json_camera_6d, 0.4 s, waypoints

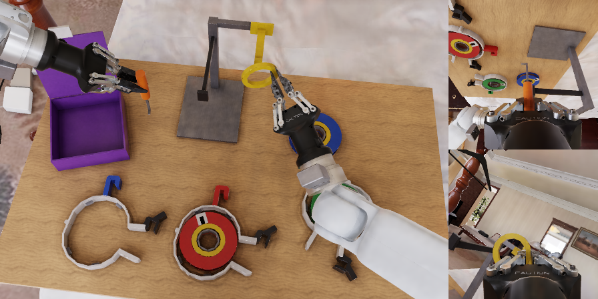R 99 -148 863, -36 -90 25, 83 -43 -34, 10. L -155 -120 839, 79 24 57, -4 -90 44, 17. Camera 1072, 0 -44 -90
{"right": {"position": [0.099, -0.148, 0.863], "rotation": [-0.414, -0.087, -0.906, 0.835, -0.434, -0.339], "gripper": 0.010}, "left": {"position": [-0.155, -0.120, 0.839], "rotation": [-0.617, 0.374, 0.693, -0.045, -0.895, 0.444], "gripper": 0.017}}

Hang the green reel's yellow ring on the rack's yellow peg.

{"right": {"position": [0.100, -0.202, 0.888], "rotation": [-0.413, -0.077, -0.907, 0.836, -0.427, -0.345], "gripper": 0.000}, "left": {"position": [-0.155, -0.120, 0.839], "rotation": [-0.617, 0.373, 0.692, -0.042, -0.895, 0.444], "gripper": 0.000}}
